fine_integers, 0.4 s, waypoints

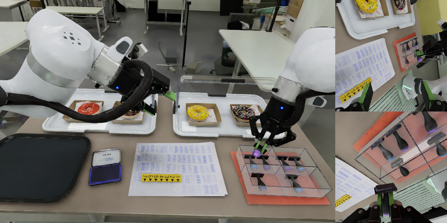R 320 -290 127, -24 21 -95, -64 -77 -1, 13. L 371 5 239, 8 -76 -65, -18 -65 74, 87. Camera -65 3 573, 78 -1 -63, 1 -100 3
32030,-28963,12664,-28063,10185,4622,1299,37111,490,23910,22736,-1622,1817,8701

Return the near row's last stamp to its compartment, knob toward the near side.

29608,-38795,10480,-31695,5043,2716,0,37102,515,23902,22728,-1622,1825,8735
